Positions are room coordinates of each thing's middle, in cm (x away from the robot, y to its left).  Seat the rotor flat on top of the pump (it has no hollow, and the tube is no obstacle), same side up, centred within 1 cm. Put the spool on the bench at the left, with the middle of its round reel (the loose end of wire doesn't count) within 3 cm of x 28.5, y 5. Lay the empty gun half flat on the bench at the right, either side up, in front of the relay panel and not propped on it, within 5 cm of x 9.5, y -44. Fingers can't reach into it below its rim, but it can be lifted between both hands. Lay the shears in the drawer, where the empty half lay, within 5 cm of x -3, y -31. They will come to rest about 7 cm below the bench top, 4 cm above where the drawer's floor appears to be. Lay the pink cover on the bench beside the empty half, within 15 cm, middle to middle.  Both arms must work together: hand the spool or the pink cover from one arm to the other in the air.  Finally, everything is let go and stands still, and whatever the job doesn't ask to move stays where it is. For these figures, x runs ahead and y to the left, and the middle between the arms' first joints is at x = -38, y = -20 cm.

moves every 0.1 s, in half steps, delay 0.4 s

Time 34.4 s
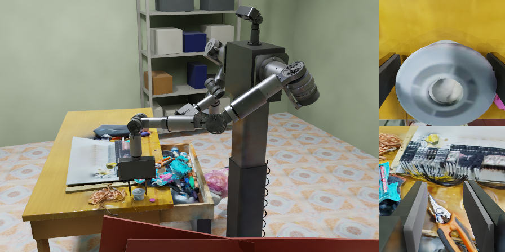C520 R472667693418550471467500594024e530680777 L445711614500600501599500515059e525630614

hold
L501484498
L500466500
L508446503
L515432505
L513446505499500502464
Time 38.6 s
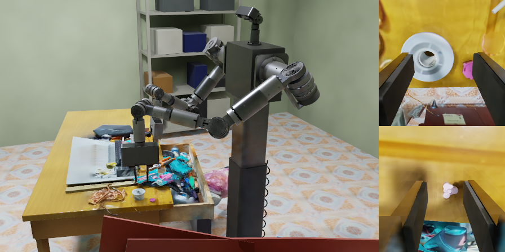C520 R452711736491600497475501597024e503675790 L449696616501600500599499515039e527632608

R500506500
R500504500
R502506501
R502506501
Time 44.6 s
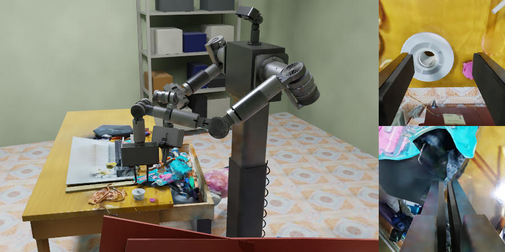C520 R469699667486592464415507552002e487655770 L449696616501600500599499515039e527632608

R499500502500500500506
hold
hold
hold
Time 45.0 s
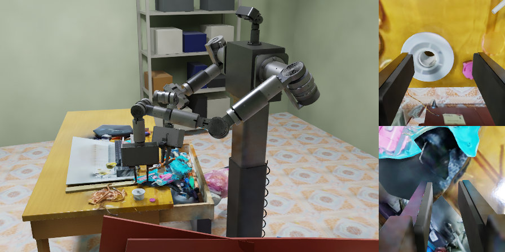C520 R469699667486592464415508552020e488655770 L449696616501600500599499515039e527632608

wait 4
R498500499501502498500e501500496
R492500504501512496500e506502496
R486496510499526496500e511506493
R477496515499536491500e517508493
R474498520500546487500e523510489
R473500528500556487500e526510486
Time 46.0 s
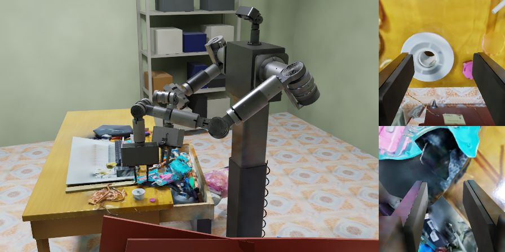C520 R469699667486592464416509554024e488655769 L449696616501600500599499515039e527632608

R472502537501562485500e530512488
R470510547502568484500e533512486
R473512552502574482500e533512486
R483518560503574480500e535510487
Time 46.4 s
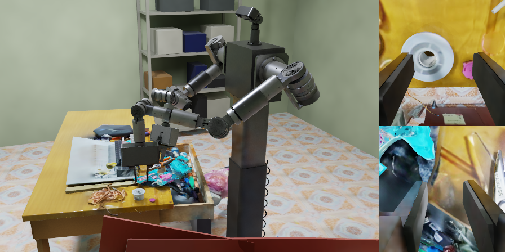C520 R462698672481593469438513577024e491656768 L449696616501600500599499515039e527632608

R487520565504574482500e534512489
R497524567506572483500e532510488
R504526565508568484500e530508488
R507526562510562484500e528506489
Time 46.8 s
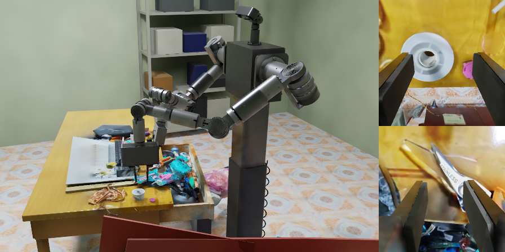C520 R455700683480596482489516598024e498659765 L449696616501600500599499515039e527632608

R509524557509554486500e522504491
R513520547508544490500e519506494
R513516535506532494500e516504497
R508510518504518495500e510502497
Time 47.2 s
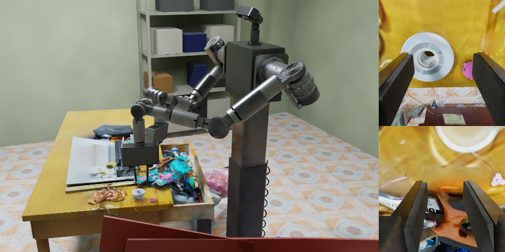C520 R454705699485599497544509589024e504661763 L449696616501600500599499515039e527632608

R504504506501506498500e503500499
hold
hold
hold
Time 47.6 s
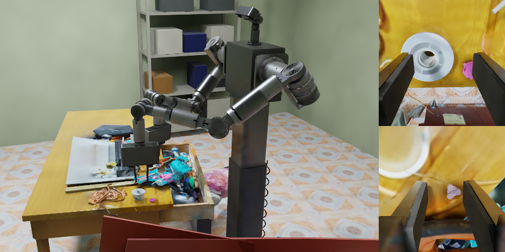C520 R456709708493600506569500573024e508661761 L449696616501600500599499515039e527632608

hold
R500502500
R502504501
R502504501
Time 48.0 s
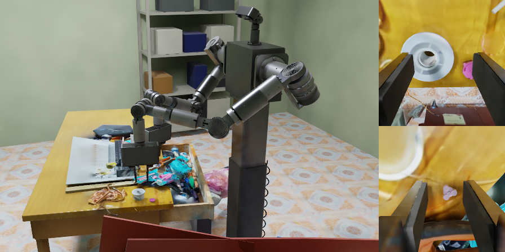C520 R456710708493600506570500571024e508662761 L449696616501600500599499515039e527632608

R502504501500498500500e478504520
R502506501e472506524
R495506509
R498504506
R499504502
R500504500500498500500e482500515
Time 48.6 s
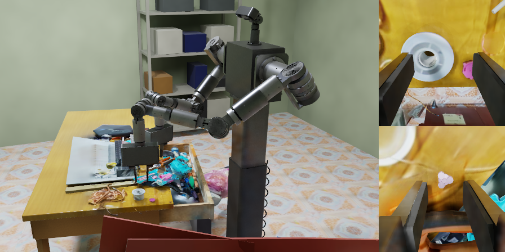C520 R459711707494600506569500572024e507662763 L449696616501600500599499515039e527632608

R502506501e477502517
R494504506
R497504503
R500506500
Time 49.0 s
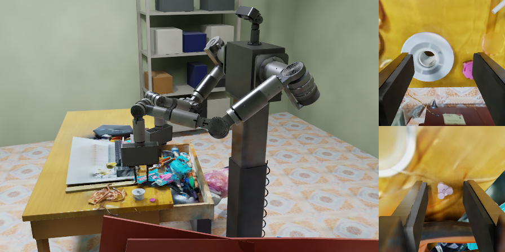C520 R458712708494600506569500572024e505663765 L449696616501600500599499515039e527632608

R500504500
R500504500e481498512
R500504500e477498515
R494504504
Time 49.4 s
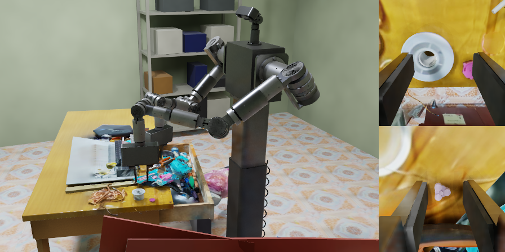C520 R458713708494600506569500573024e503663767 L449696616501600500599499515039e527632608

R497506503
R500506500
R500500500
R500500500
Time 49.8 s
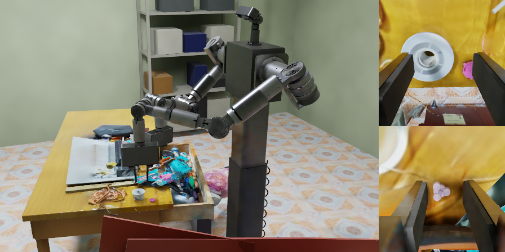C520 R459714708494600506569500573024e501663769 L449696616501600500599499515039e527632608

hold
R500500500
R500496500
R499496502
R499500502
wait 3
R500500500500500500495
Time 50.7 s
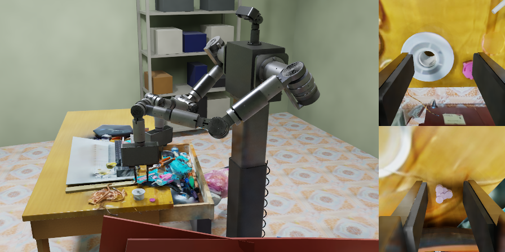C520 R458713708493600506569500573024e500663769 L449696616501600500599499515039e527632608

R500500500500500500495
R500500500500500500495
R500500500500500500495
R500500500500500500495
R500500500500500500495
R500500500500500500495
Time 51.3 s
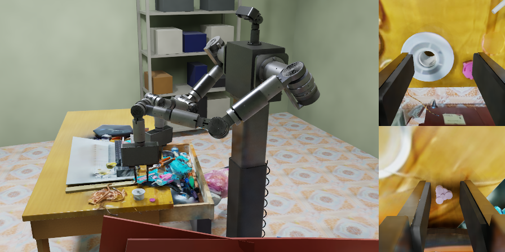C520 R458713708493600506569500573018e500663769 L449696616501600500599499515039e527632608

R500500500500500500495
R500500500500500500495
R500500500500500500495
R500500500500500500495
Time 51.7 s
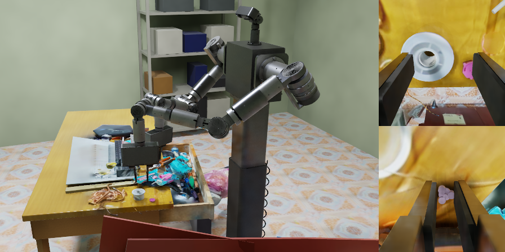C520 R458713708493600506569500573011e500663769 L449696616501600500599499515039e527632608

R501480496500500500508
R502462494
R502464488499488504500
R500470481498478506500
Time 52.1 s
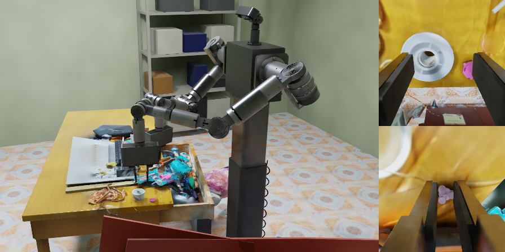C520 R458713708493600506569500573010e500663769 L449696616501600500599499515039e527632608

R502484490499486504500e483494505
R499494497e487496508
hold
hold
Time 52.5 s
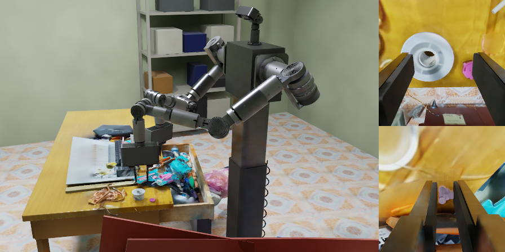C520 R458708708492600506565501576011e499662768 L449696616501600500599499515039e527632608

hold
hold
R500500494500496500500e499498497
R500496477497484503500e495494496
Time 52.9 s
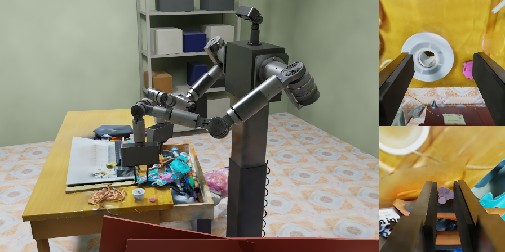C520 R459706706491599504561502579011e498661769 L449696616501600500599499515039e527632608

R499490455494470506500e489490494
R502488437493458508500e484482490
R505484423491446512500e481478489
R511480410490436516500e477474487
R516480402492430516500e476470485
R520482403493426519500e473464482
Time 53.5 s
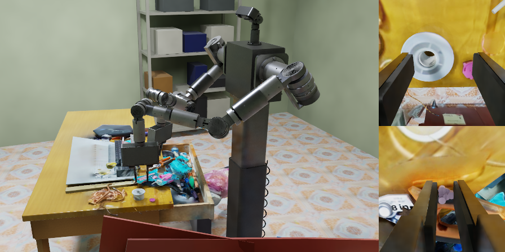C520 R459706700487599500547506588011e496660768 L449696616501600500599499515039e527632608

R526484405492424521500e471464485
R527488414494426521500e471462485
R529490421496428522500e471458485
R527492431499432521500e474456484
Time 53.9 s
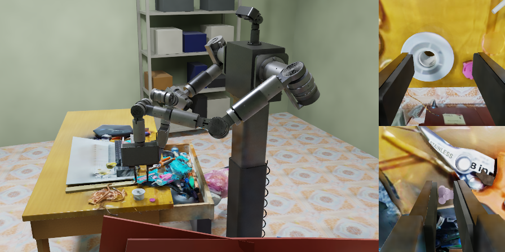C520 R461703682482597486505515599011e492655766 L449696616501600500599499515039e527632608

R519494441499438521500e476458485
R514496450497444520500e476460489
R509498458500452519500e480462491
R501498468500460517500e484466490
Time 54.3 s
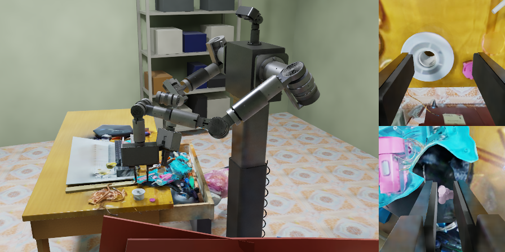C520 R469700660481593468441515579011e485647763 L449696616501600500599499515039e527632608

R503498474498468512500e481468495
R502500482498478510500e477466498
R501500492500490506500e475464497
Re475464499
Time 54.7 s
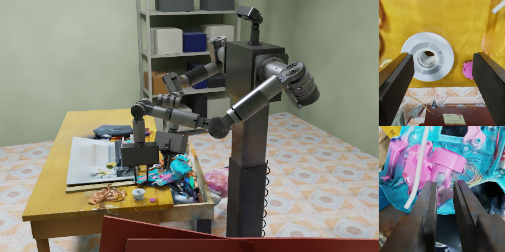C520 R472699650483590459413505548011e482640760 L449696616501600500599499515039e527632608

Re474464501
Re474464501
Re474464501
Re474464501
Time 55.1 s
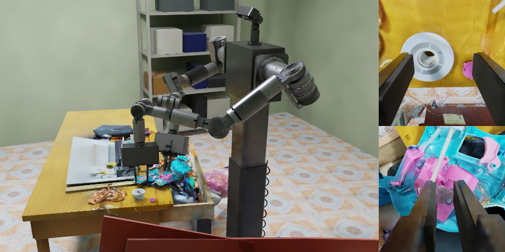C520 R473699647484588456407501536011e482639760 L449696616501600500599499515039e527632608

R501502498
R501504498
R501504498
R501504498e527530497
R501506498e534536495
R512508496
R505506498
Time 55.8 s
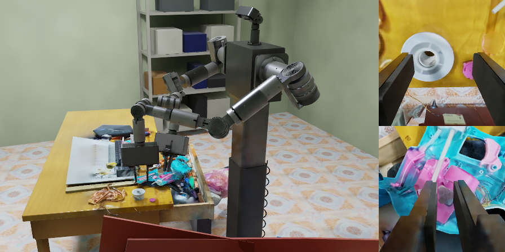C520 R473699646483588456407500536011e482639759 L449696616501600500599499515039e527632608

R501506498
R501506498e529526496
R503506499e538530495
R510506495
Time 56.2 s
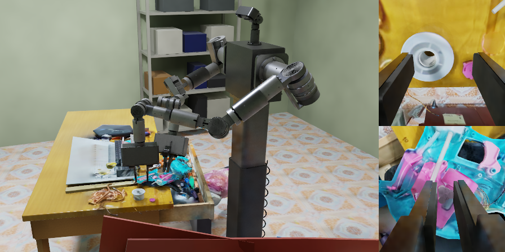C520 R472700646483588456407500536011e487644758 L449696616501600500599499515039e527632608

R505506498
R502504501
R502506501e520514499
R500506500e522516497
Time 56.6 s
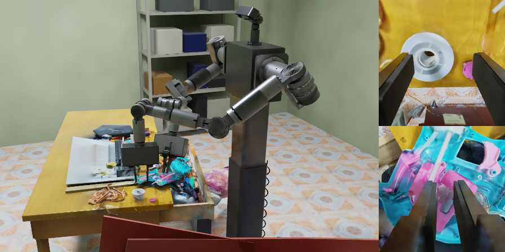C520 R472701645482588456407499536011e491647757 L449696616501600500599499515039e527632608

R507508498
R504506499
R502506501
R500506500
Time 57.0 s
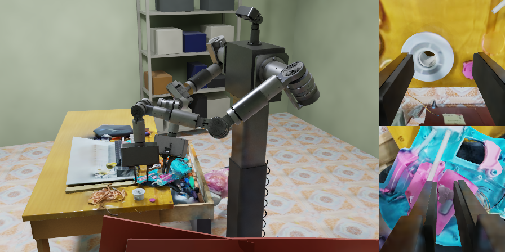C520 R472702645482588456407499536011e493649757 L449696616501600500599499515039e527632608

R500500500
R500500500
hold
hold
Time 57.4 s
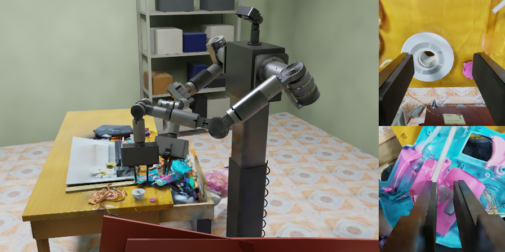C520 R472703645483588456407500536011e495650757 L449696616501600500599499515039e527632608

R500498500
R500494500
R500496500500500500514
R500500500500500500512
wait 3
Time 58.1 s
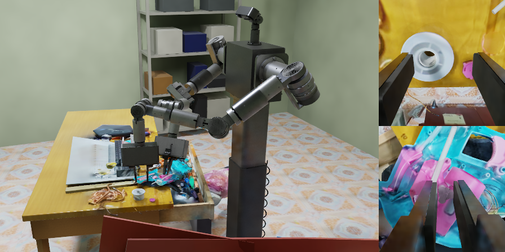C520 R472703645483588456407500536015e495650757 L449696616501600500599499515039e527632608

hold
R501482503
R502466505
R500468511506490502538
R501472515511482504538
R497482508508490503518e504490489
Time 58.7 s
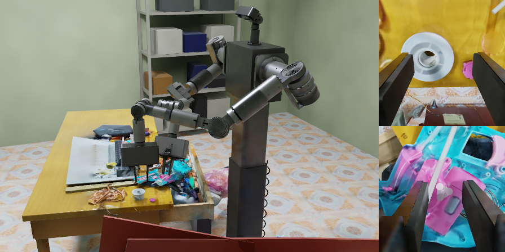C520 R473703646483588456406500535023e494649757 L449696616501600500599499515039e527632608

R496494499e512500491
hold
hold
hold
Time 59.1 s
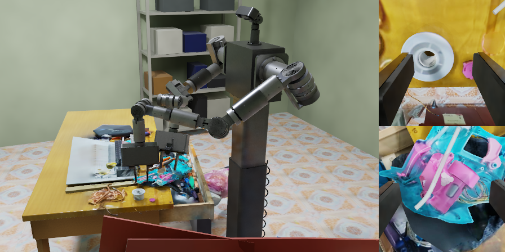C520 R473697648485590459404496528061e492647756 L449696616501600500599499515039e527632608

hold
R496500505e496502505
R488496515e486506516
R474494531497498503500e473512535
R461492548496498505500e459518553
R458496568498498506500e452520568
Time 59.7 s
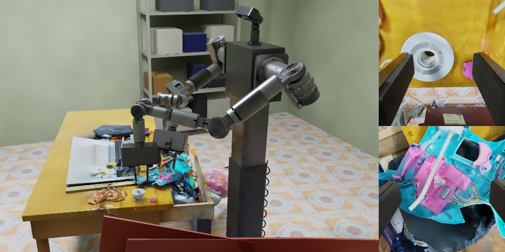C520 R473696648485590460404496528061e493646756 L449696616501600500599499515039e527632608

R460500586499496508500e448520583
R465506602501496509500e445520599
R474514618504494508500e447518611
R488522634506490506500e452518621
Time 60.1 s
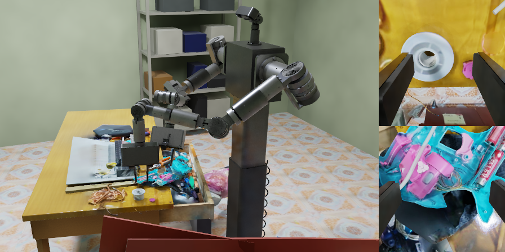C520 R469694654484589457403495525061e487649764 L449696616501600500599499515039e527632608

R504530646509490505500e460514628
R517536657513488505500e467510633
R530542664516488504500e478504632
R545542663515488501500e486500631
